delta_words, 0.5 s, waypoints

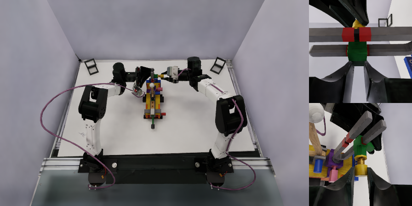R 42 749 622, -96 22 20, 4 -57 82, 22. L -22 756 657, 100 -1 -1, 1 100 -2, 19. Camera 961, -1 86 51, 100 1 0

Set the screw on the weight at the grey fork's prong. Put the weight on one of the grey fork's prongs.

R right 1 up 2 near 2 tipnear 28 ccw 2 tipleft 3 close 4 L right 3 near 3 cw 1 close 19
